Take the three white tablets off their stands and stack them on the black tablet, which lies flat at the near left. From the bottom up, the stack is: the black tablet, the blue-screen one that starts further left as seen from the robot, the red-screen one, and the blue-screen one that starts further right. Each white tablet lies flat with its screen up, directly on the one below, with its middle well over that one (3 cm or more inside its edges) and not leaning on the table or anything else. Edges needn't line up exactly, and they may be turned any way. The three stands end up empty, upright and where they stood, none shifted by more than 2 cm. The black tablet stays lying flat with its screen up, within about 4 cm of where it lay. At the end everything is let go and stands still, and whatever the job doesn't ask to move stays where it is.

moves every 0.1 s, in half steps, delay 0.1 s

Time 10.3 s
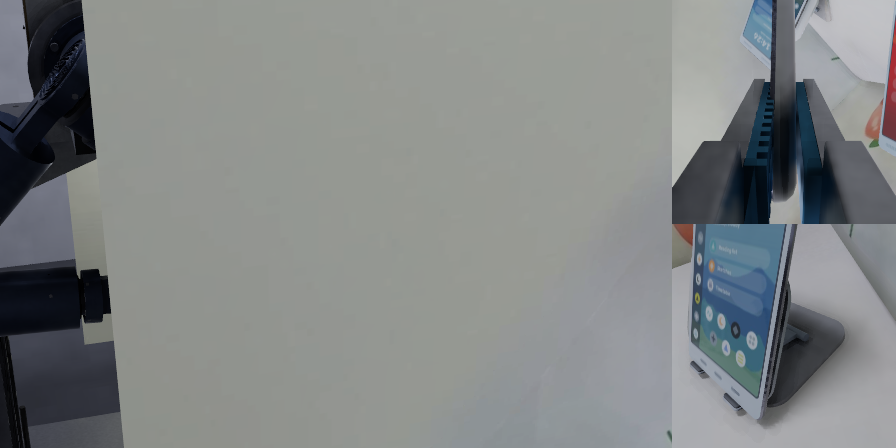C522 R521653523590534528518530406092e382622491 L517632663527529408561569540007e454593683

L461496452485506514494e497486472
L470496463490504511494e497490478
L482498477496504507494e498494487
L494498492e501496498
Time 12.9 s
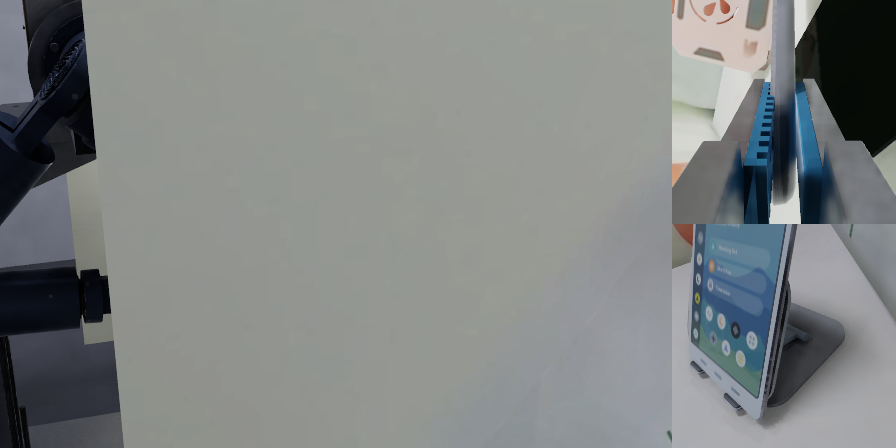C522 R521653523590534528518530406092e382622491 L466664705590540517468587463007e449597668

hold
hold
hold
L499508504498504499494
L496516507499506497494
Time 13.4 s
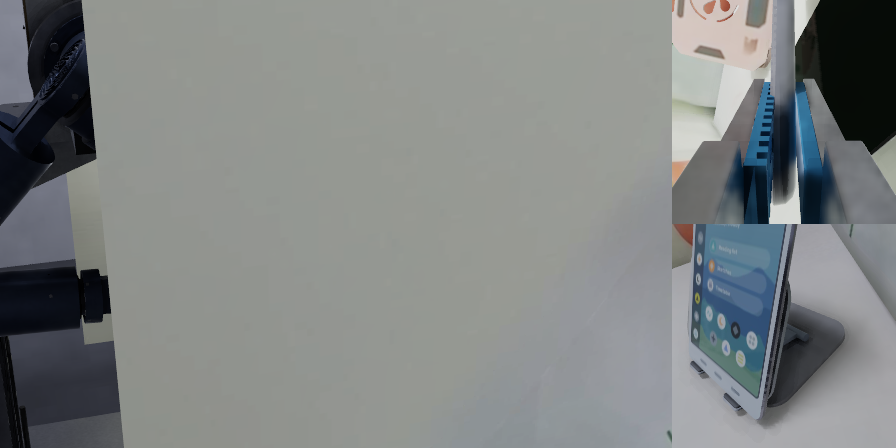C522 R521653523590534528518530406092e382622491 L466665705590540517468587463007e449597669

L493520508499506497494e502534551
L494522506497506497494e506530561
L498516506
L499510502
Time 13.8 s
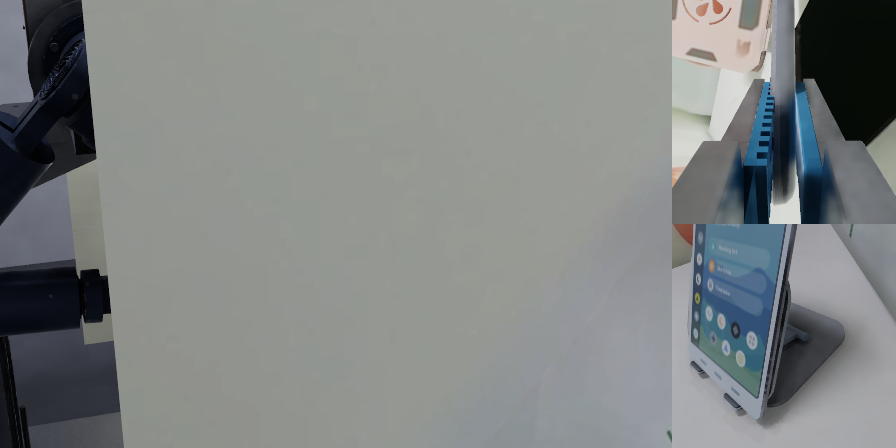C522 R521653523590534528518530406092e382622491 L465668707592538512468587463007e449603677

L499506502499502502517e507500525
L501502503499500502517e509498530
L501500504500498500523
L504500501501500498517
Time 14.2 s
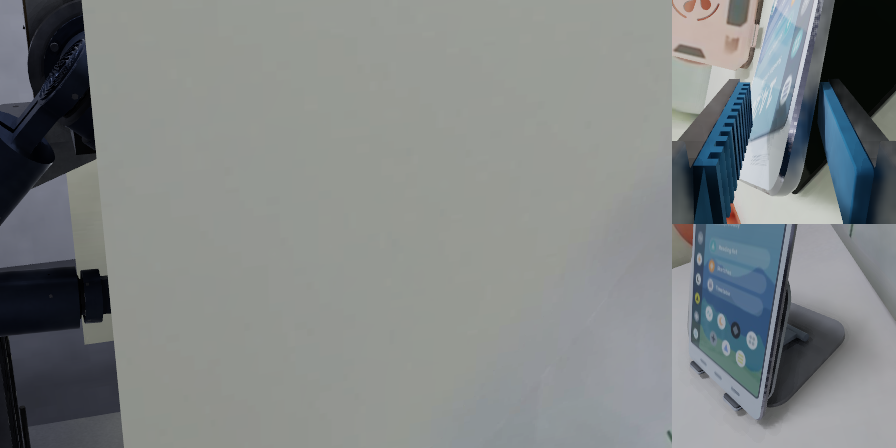C522 R521653523590534528518530406092e382622491 L464670707591539512467587463030e450604681

L504502501500500500520
L501502503500500500517
L501500503500500500520e503498516
L501500503500500500517e505496516
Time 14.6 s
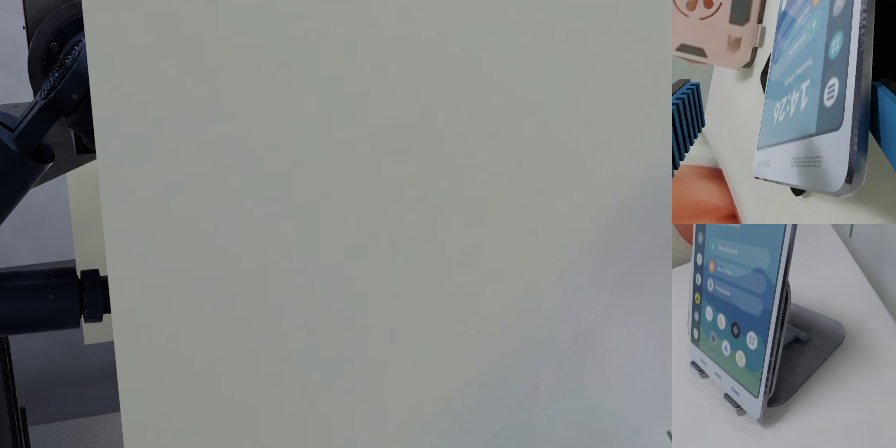C522 R521653523590534528518530406092e382622491 L465670707591539512468587463064e450604681

L503500503500500500520
L504500501500500500517
L502504501491500510500
L501506503480500517500
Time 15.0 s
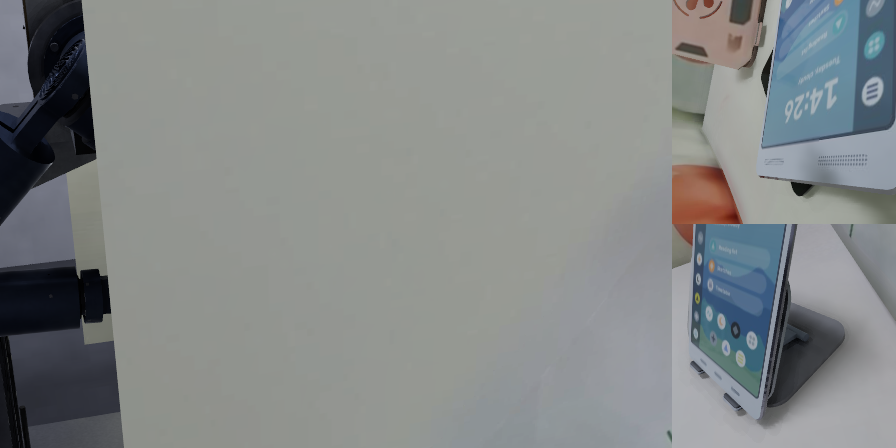C522 R521653523590534528518530406092e382622491 L466670707591541511467586461092e451602683

L499504497477502518500
L494506492479502520500e520452530
L492502487490500511500e515472532
L490498486
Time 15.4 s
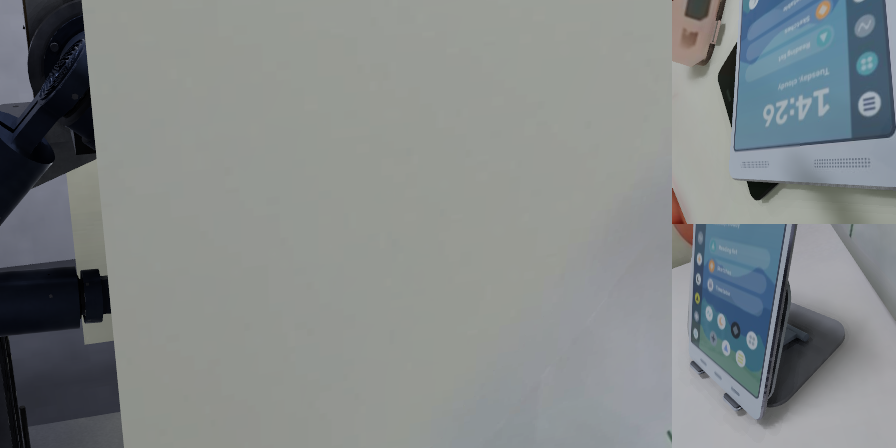C522 R521653523590534528518530406092e382622491 L465671707585553503456574450092e454594686

L486500485
L490500491
L492502491
L489502488e498508512
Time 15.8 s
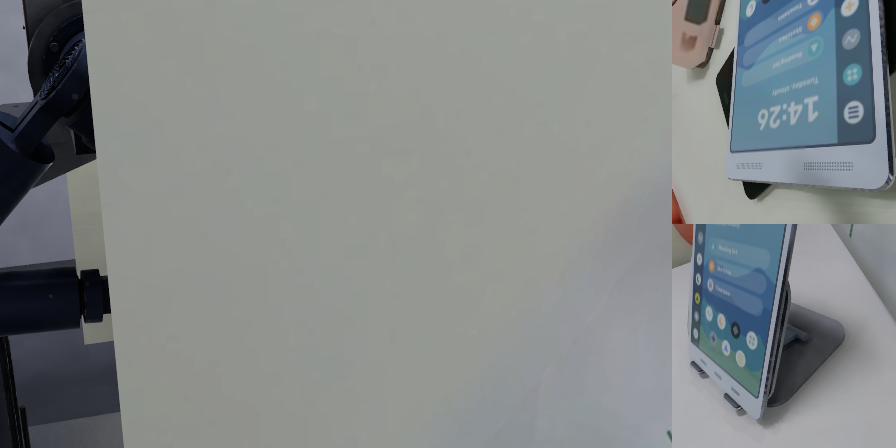C522 R521653523590534528518530406092e382622491 L463671704585553504456574449092e454595687

L489500488e499508515
L490500491
L492500491
L494490494
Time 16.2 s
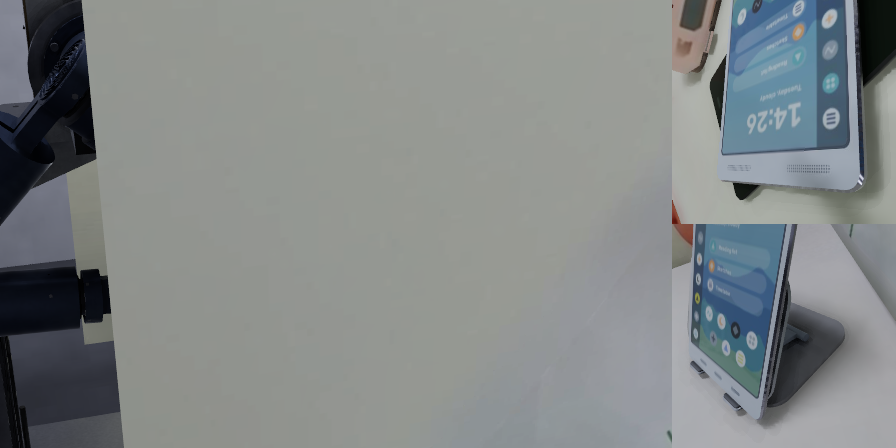C522 R521653523590534528518530406092e382622491 L461671702585553504456574449092e454596689

L494480494
L496476492
L496476492
L497488497
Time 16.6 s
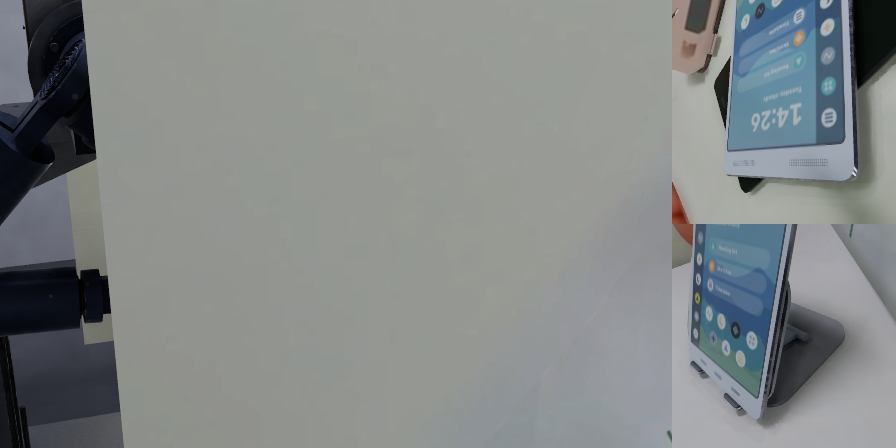C522 R521653523590534528518530406092e382622491 L459667700584554504456574449092e454596688

hold
hold
hold
L482508522499488504500e497510503
L441520571502464513500e489532507
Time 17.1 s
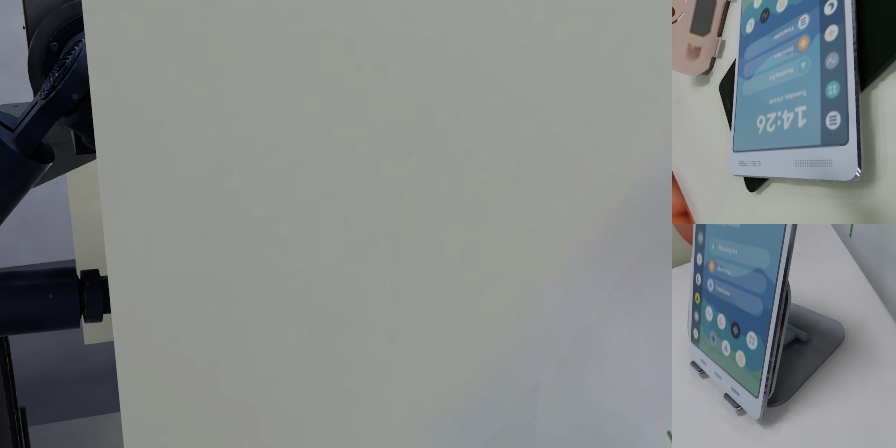C522 R521653523590534528518530406092e382622491 L459666701584554505456574448092e454596688

L407520604506450519500e484546510
L421510582508460513500e485540508
L464504533504484506500e492520504
L492502506
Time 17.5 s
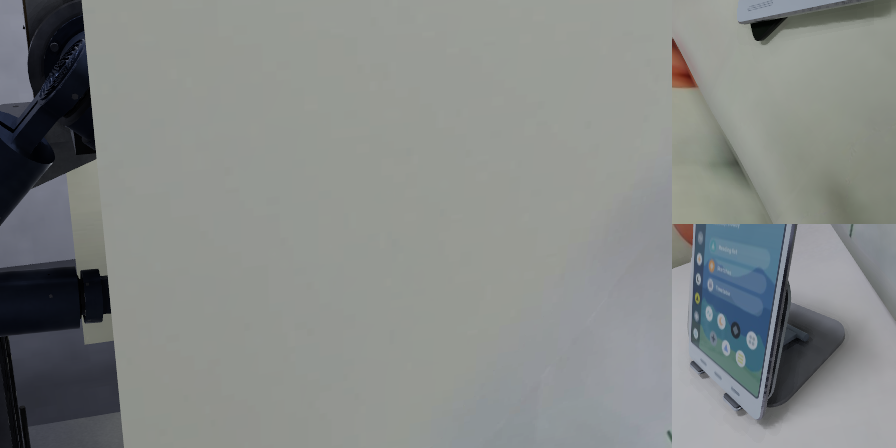C522 R521653523590534528518530406092e382622491 L445669717574560530466572439092e452602690

hold
hold
hold
R502500507504500501500e504504501
R509502524512500502500e512514502
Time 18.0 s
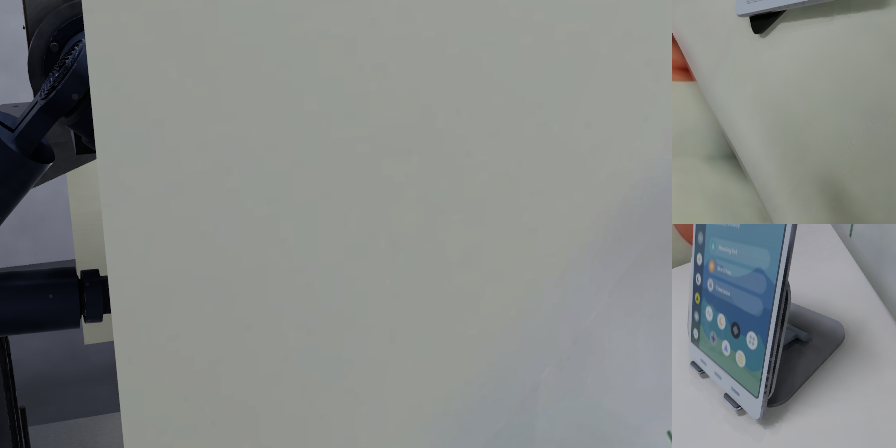C522 R521653523590535528518530406092e383622491 L444669717574560530466571439092e452602690

R519506546524498504500e527528502
R526508569535496507500e541542503
R532506590545494510500e556550503
R538502609550490514500e570558506
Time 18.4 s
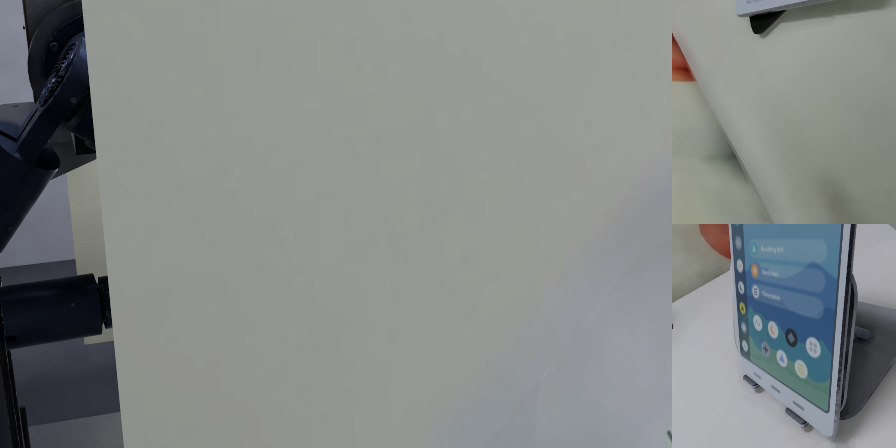C522 R525654535588531537518551416092e389629492 L444669717574560530466571439092e452602690

R540496624555488518500e584562508
R540488637558484523500e597560511
R539482647557480527500e611558513
R535476650555478531500e622550514
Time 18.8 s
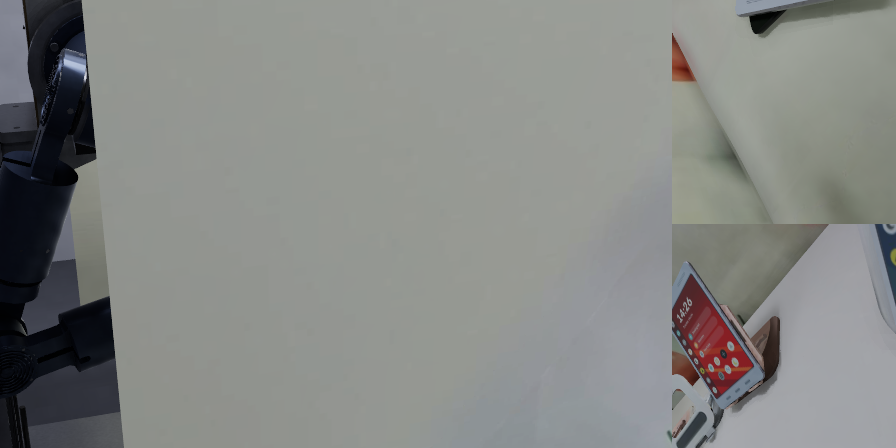C522 R534653563578524558513584447092e408641493 L444669717574561530466571439092e452602690

R530472648550476535500e629540517
R525468643544476539500e637528519
R524466634539474542500e641514520
R522466621531476541500e641500520
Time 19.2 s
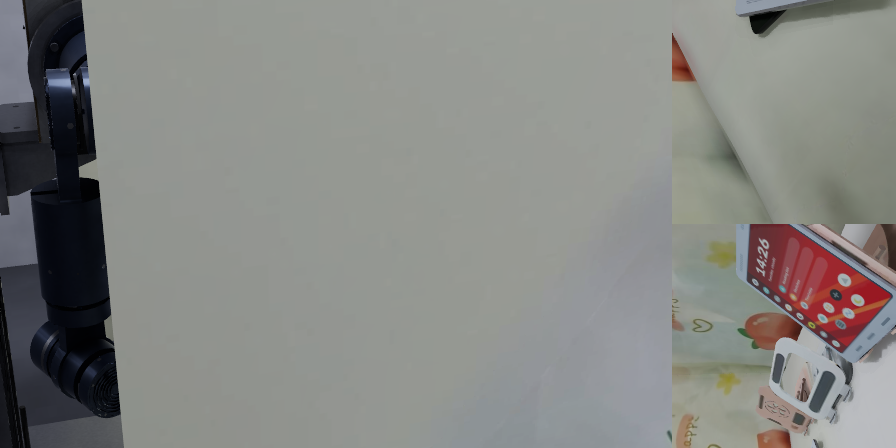C522 R539647596559519578491598483092e436649497 L444669717574561530466571439092e452602690

R522468606524478543500e637486519
R526468588517482543500e632474520
R527466572513486544500e625464517
R530468558508488540500e615454514
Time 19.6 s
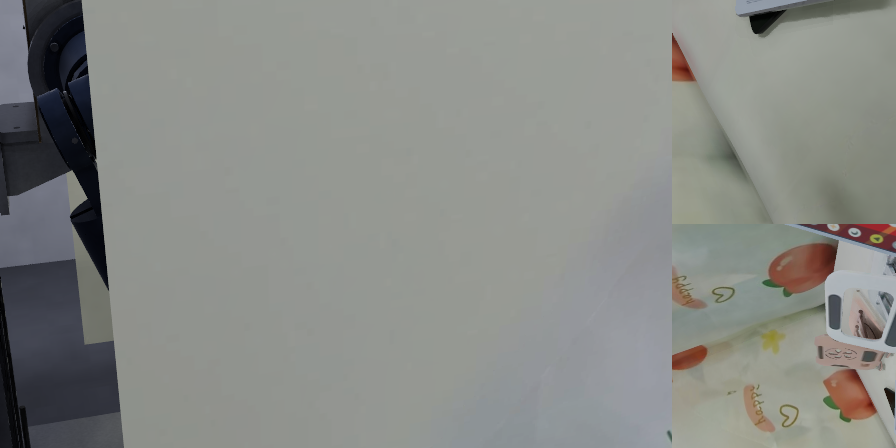C522 R544641618539521589458591497092e465645501 L444669717574561530466571439092e452602690

R532468544503492537500e603450514
R534468532502496534500e589448512
R533468521500500532500e575448510
R531472514500502525500e561454507
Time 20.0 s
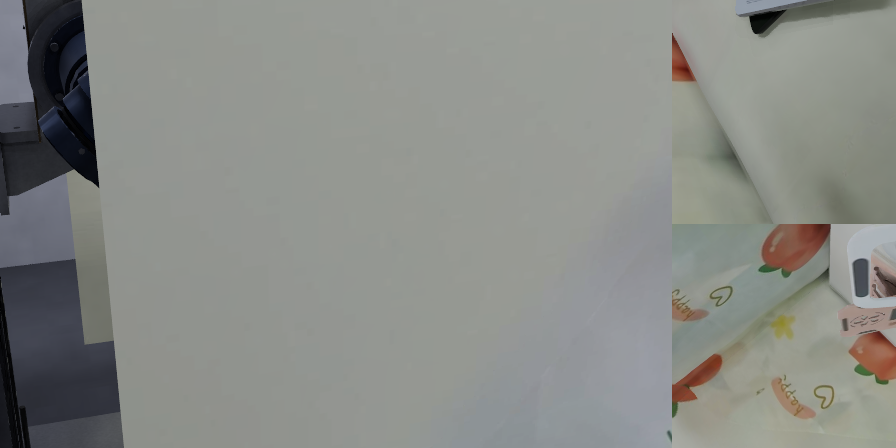C522 R551635627528528592433574497092e486635504 L444669717574561530466571439092e452602690

R527476509500502519500e547460505
R520482504499502515500e533470502
R512488502499500508500e518482502
R504496499e506494502
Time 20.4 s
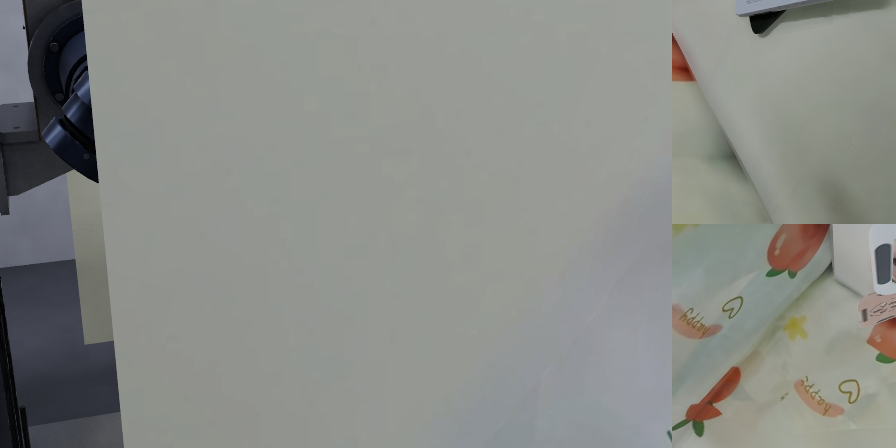C522 R556630628525532591423564498092e496628505 L444669717574561530466571439092e452602690

hold
hold
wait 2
R504504499499502502500e501500503
R523512493499506510500e504496506
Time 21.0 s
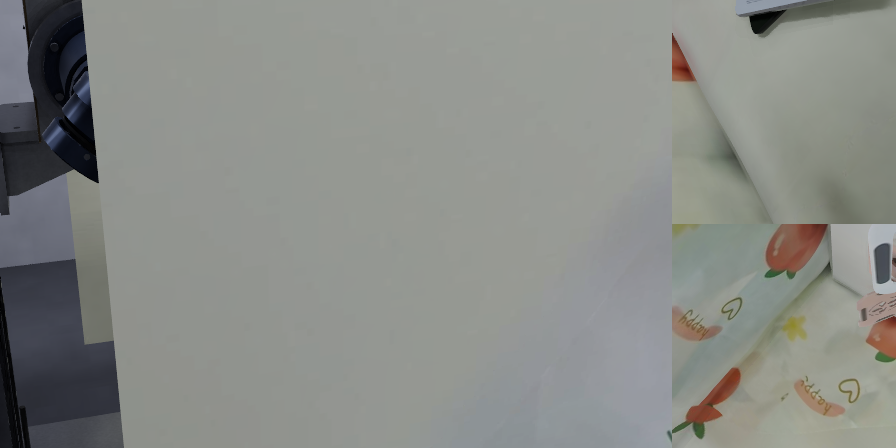C522 R556631628524533591423563498092e497627505 L444669717574561530466571439092e452602690

R543524484498510518500e511490512
R557534481497512528500e513486517
R564540477498514537500e518482523
R563540474503516543500e518480523
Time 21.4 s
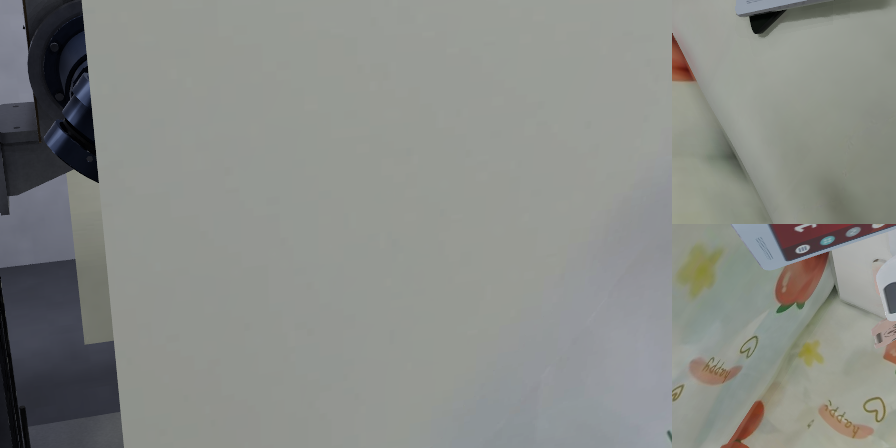C522 R567637624526539588413549503092e499624508 L444669717574561530466571439092e452602690

R555542474505518548500e519478525
R543540478507516551500e519476525
R530536485510514554500e520472528
R518530491512514554500e519472527
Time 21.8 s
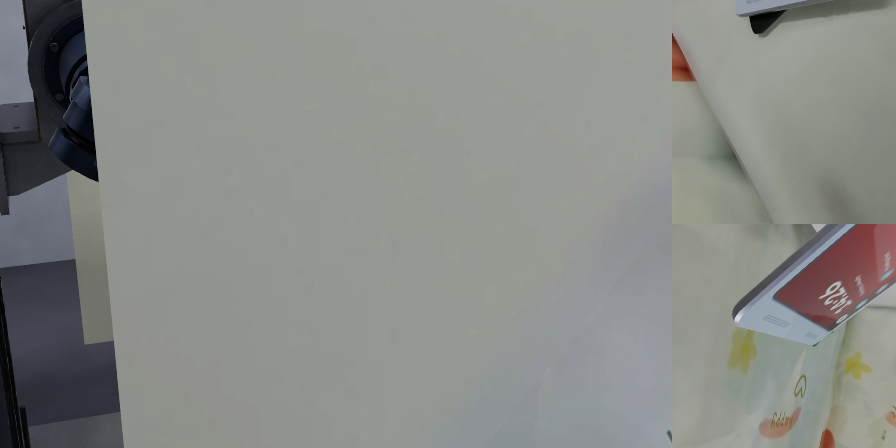C522 R578647618521544587402513517092e503619513 L444669717574561530466571439092e452602690

R505522497513510550500e517474526
R495516503514508547500e515474526
R489510509516506543500e512476521
R486502510514504536500e511478518
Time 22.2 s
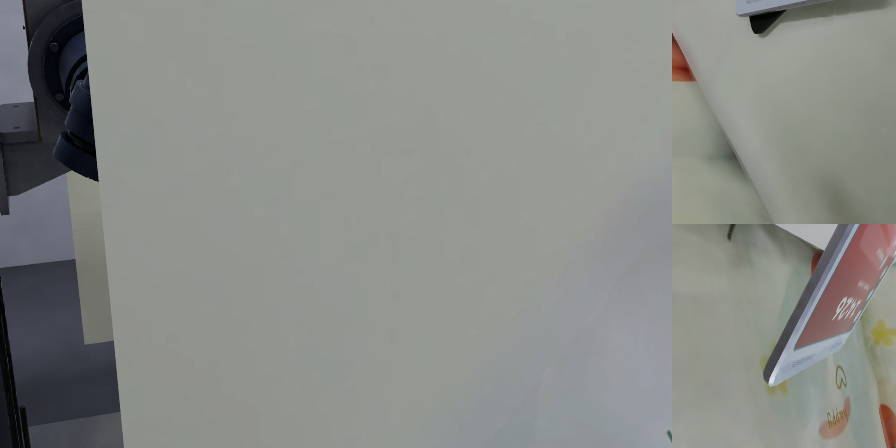C522 R578652618511541590407473524092e506614519 L444669717574561530466571439092e452602690

R488498511510504526500e506486513
R492498506506502514500e504492508
R497498503e501496503
hold
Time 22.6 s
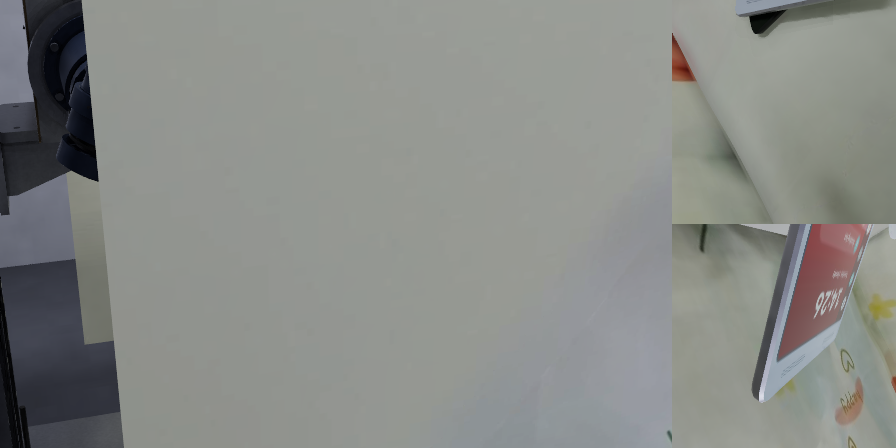C522 R576652619507537593413457524092e508611521 L444669717574561530466571439092e452602690

hold
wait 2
R495502509
R489504520499498497500
R488504523
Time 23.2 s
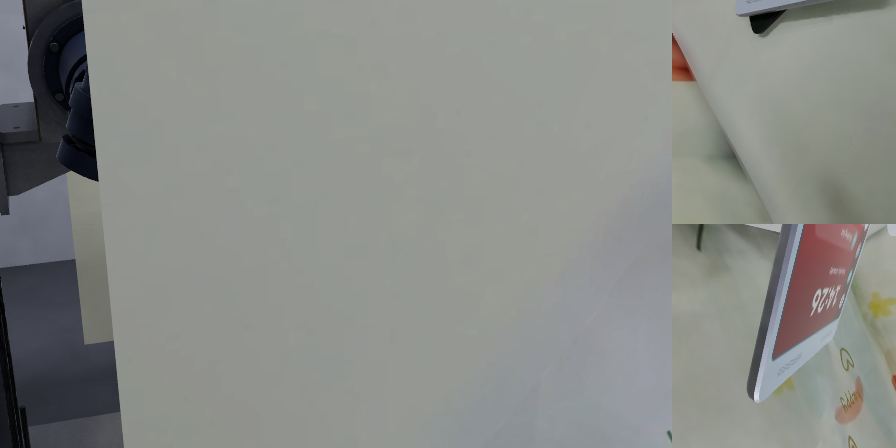C522 R576651621507537593413457523092e508611522 L444669717574561530466571439092e452602690

R488504523
R488504523
R488504523
R488504523
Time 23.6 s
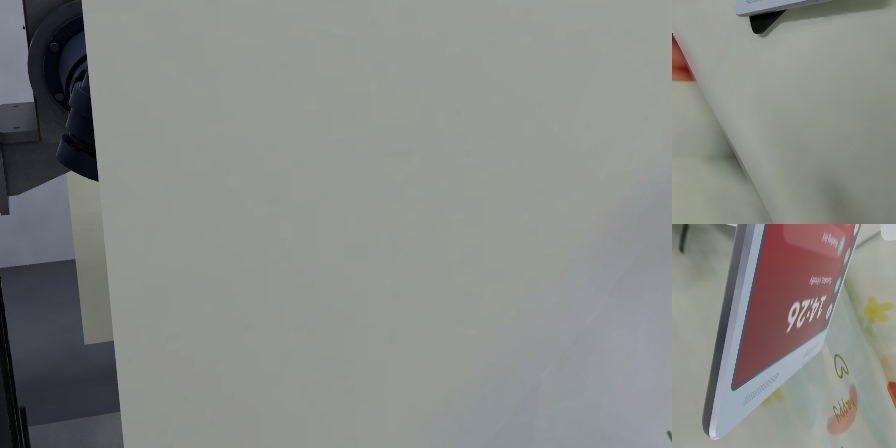C522 R573652626506537593412458523092e507611525 L444669717574561530466571439092e452602690

R488504523500498500500
R486494506504492495489
R484484491505488491489
R492488491502492494500
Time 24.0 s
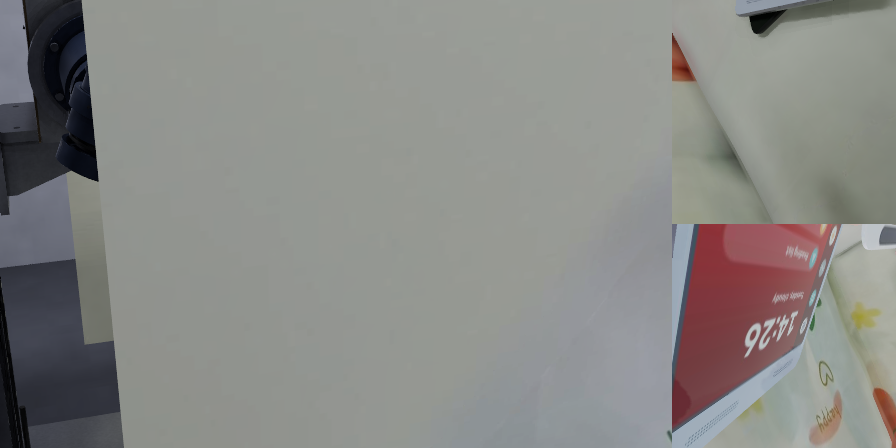C522 R570652629503536593410460518083e506611527 L444669717574561530466571439092e452602690

R490488491504492495487
R485484489504488493487
R490490492501492496500
R490490492504492495487
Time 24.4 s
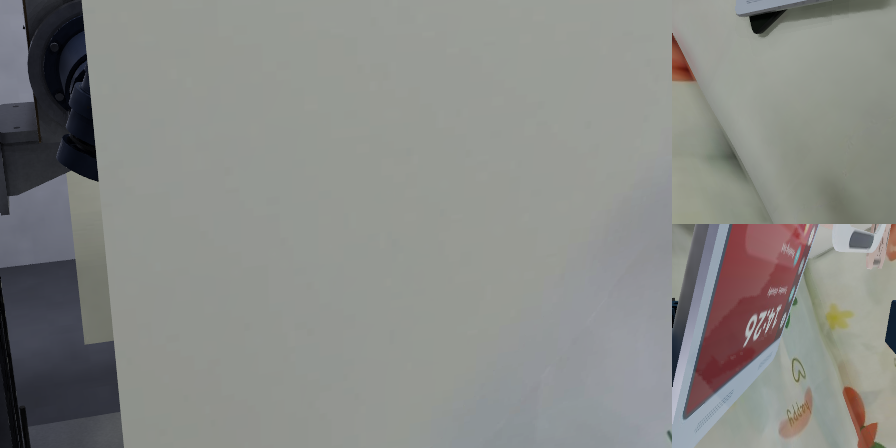C522 R567650627498534594408463511070e507611525 L444669717574561530466571439092e452602690

R485486487505488491487
R490490491503492497500
R488492492503492497487
R481488488504490493487
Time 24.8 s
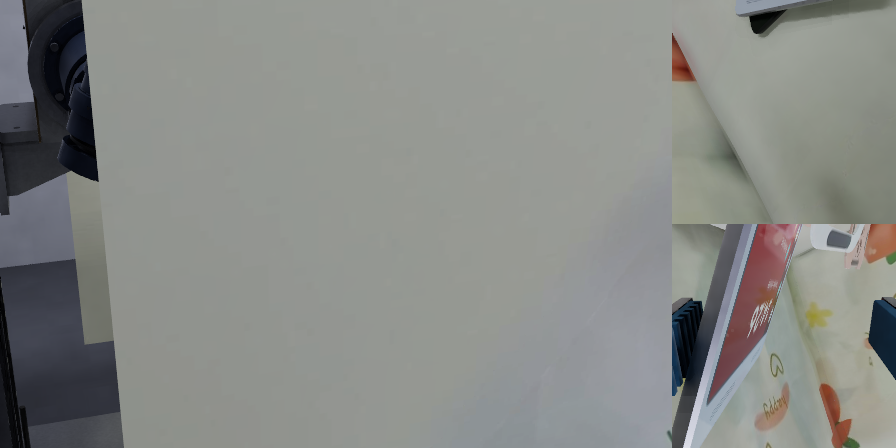C522 R564647625493531595406467503054e508610524 L444669717574561530466571439092e452602690

R488490492502494494500
R488492492502492494487
R480492489504488495487
R487494494503492497500
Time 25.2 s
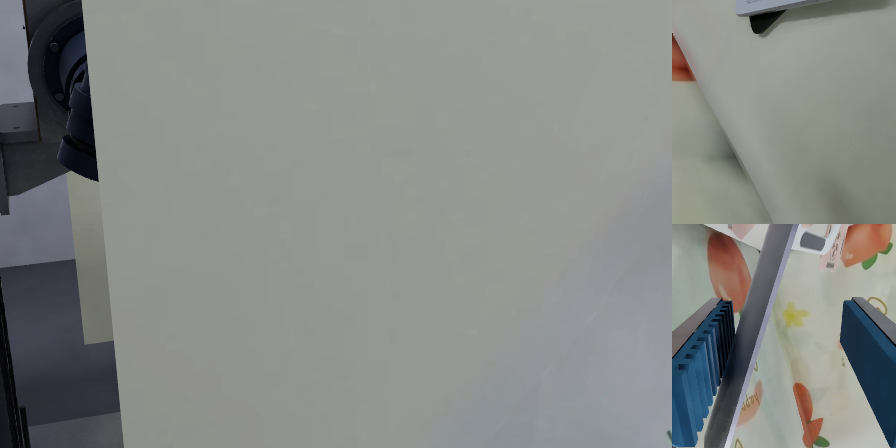C522 R561645623487530595404472496037e508610523 L444669717574561530466571439092e452602690

R487494494503494497487
R483494493502492494487
R485494493502490494500
R490498497503494499487
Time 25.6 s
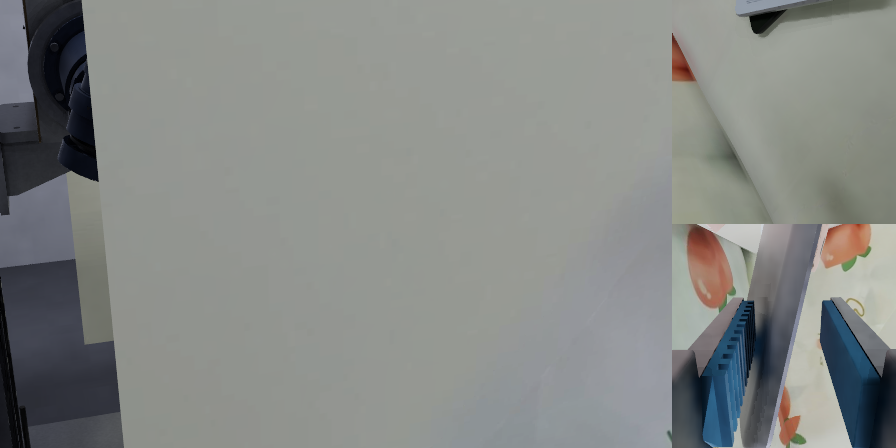C522 R558644621482528594404475489023e509610522 L444669717574561530466571439092e452602690

R498498499500500500487
R500498500500500500495
hold
hold
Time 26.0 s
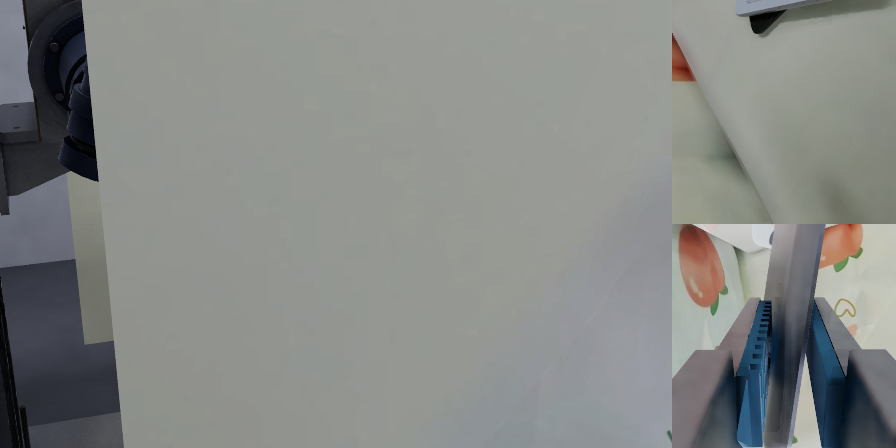C522 R557643621481528594404476488012e509609522 L444669717574561530466571439092e452602690

hold
R500500500500500500488
R500500500500500500488
R500500500500500500492
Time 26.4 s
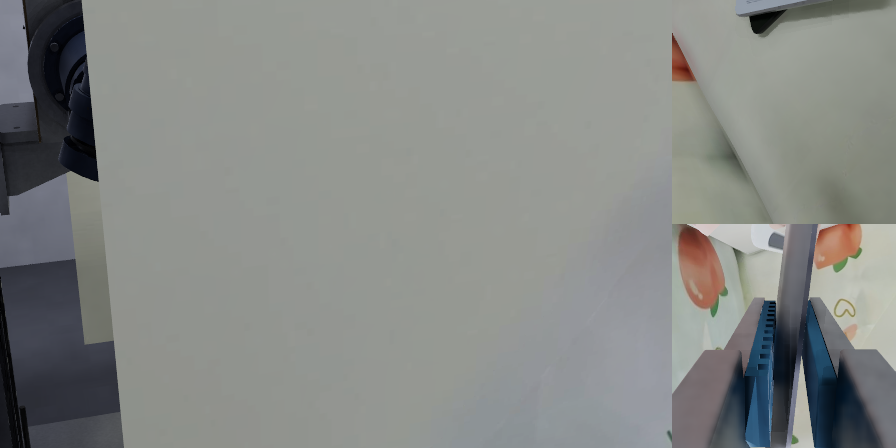C522 R557644620481528594404475488009e509609522 L444669717574561530466571439092e452602690

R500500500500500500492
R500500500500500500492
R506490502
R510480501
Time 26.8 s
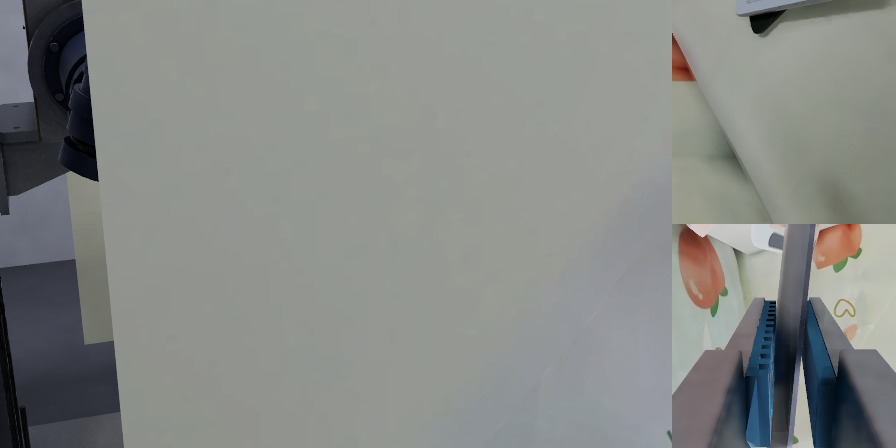C522 R557643620481528594404475488009e509609522 L444669717574561530466571439092e452602690

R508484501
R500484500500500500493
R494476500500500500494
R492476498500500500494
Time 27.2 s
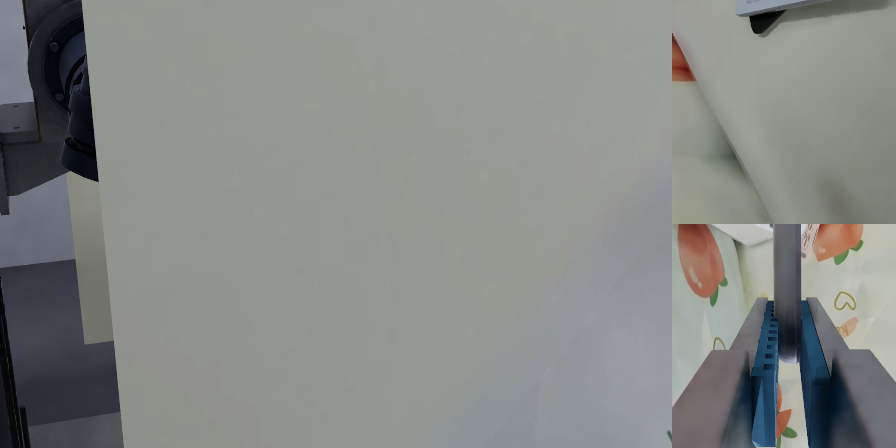C522 R558638621481527594404476488007e510607522 L444669717574561530466571439092e452602690

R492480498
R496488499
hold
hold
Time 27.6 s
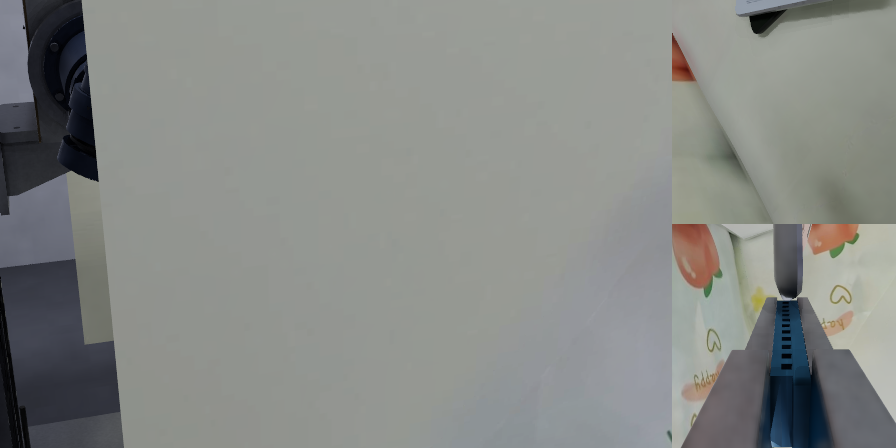C522 R557634621481527594404477487001e509610520 L444669717574561530466571439092e452602689

hold
L530492499509510492500e502492486
L611468494529532476500e508464454
L695428477548550455500e511430421
L732386451557552441500e503420406
